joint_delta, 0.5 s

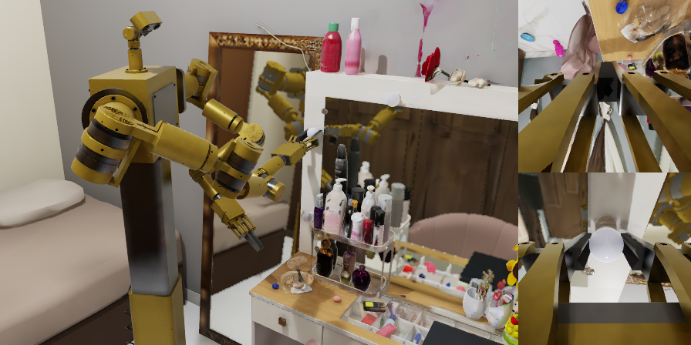R joints -30 101 -1 -38 84 -31 158, 513 258 646, 49 85 20, -85 52 -9, 41. L joints 27 89 58 -108 8 92 44, 328 25 287, 68 -47 -57, 57 82 0, 0. Camera 479 -1436 1104, -9 93 -34, 99 10 0

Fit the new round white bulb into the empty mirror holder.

R499497502495506504496525 L500500500500500500500501
